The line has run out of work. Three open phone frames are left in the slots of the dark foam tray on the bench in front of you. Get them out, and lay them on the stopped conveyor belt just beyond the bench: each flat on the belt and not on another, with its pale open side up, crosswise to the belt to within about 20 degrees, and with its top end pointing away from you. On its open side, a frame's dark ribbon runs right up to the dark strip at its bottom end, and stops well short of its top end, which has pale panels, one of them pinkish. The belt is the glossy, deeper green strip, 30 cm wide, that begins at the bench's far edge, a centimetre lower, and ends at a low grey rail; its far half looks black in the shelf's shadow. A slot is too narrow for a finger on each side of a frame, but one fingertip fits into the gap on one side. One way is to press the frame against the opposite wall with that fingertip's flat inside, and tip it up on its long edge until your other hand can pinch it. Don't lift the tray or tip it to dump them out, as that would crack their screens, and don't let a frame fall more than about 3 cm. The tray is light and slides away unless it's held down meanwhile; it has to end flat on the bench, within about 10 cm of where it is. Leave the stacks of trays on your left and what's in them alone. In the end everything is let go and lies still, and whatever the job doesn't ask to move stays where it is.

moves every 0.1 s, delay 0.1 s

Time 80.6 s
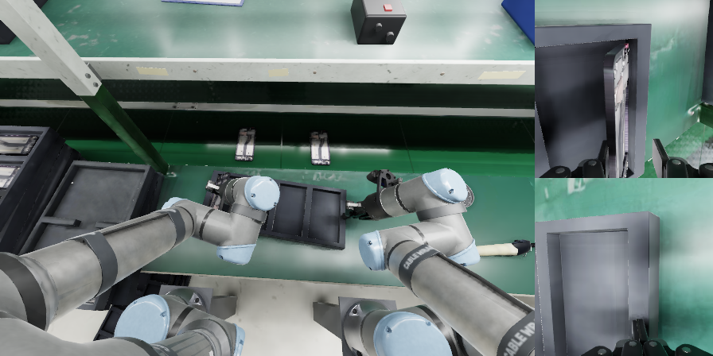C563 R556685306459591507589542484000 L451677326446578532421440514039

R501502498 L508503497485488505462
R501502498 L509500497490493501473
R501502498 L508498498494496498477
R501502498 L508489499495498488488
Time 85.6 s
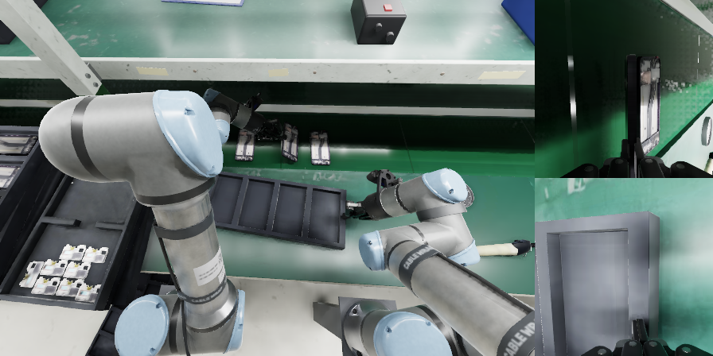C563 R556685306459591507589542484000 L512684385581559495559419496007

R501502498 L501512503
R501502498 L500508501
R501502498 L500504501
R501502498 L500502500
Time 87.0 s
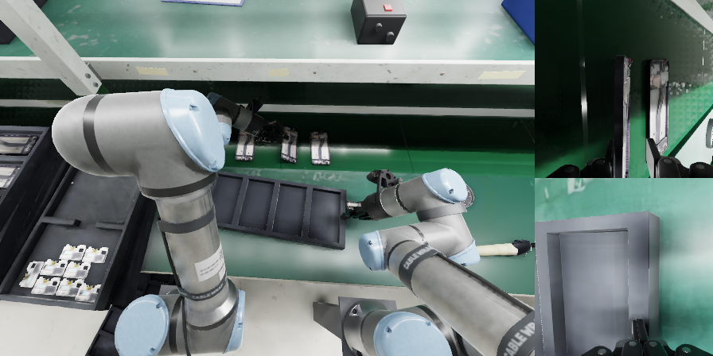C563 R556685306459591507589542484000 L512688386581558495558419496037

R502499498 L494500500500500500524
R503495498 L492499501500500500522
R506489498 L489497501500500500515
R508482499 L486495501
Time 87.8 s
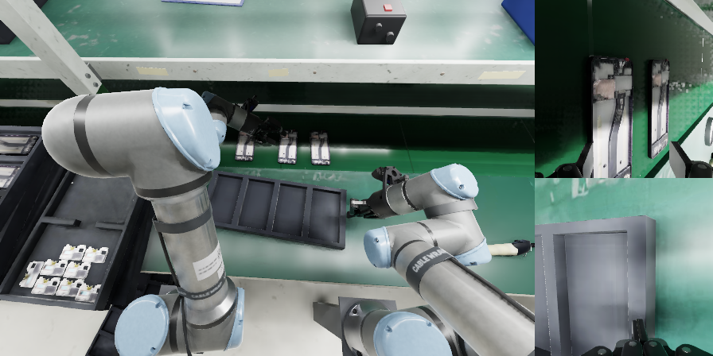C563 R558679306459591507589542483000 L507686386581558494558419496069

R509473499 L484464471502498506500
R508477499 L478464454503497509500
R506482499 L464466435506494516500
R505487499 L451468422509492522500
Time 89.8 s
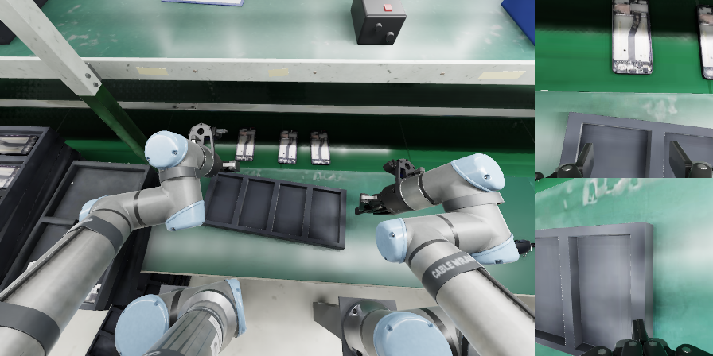C563 R561670305459591507589542483000 L459666340516592536599485493069

hold
hold
hold
hold
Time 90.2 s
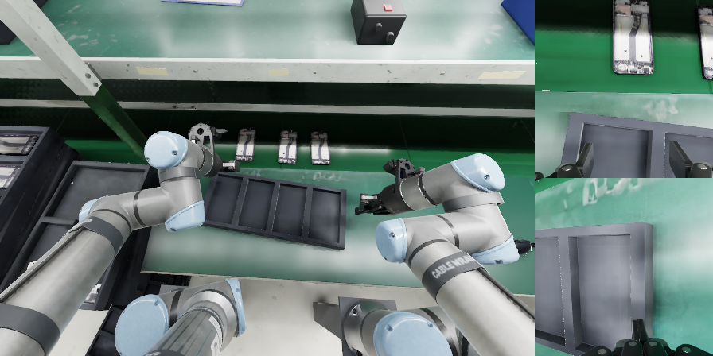C563 R561670305459591507589542483000 L459666340516592537599485493069

hold
hold
hold
hold
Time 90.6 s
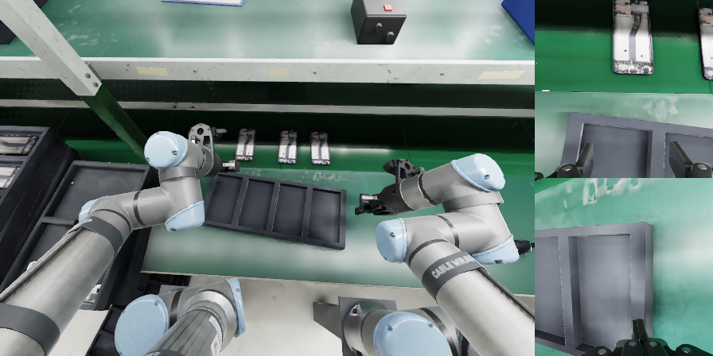C563 R561670305459591507589542483000 L459666340516592537599485493069

hold
hold
hold
hold
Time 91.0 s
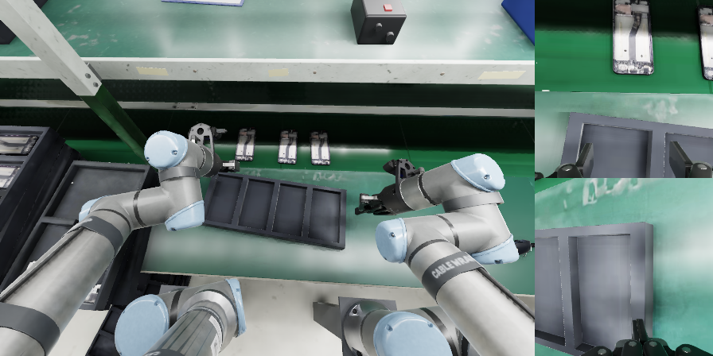C563 R561670305459591507589542483000 L459666341516592537599485493069

done
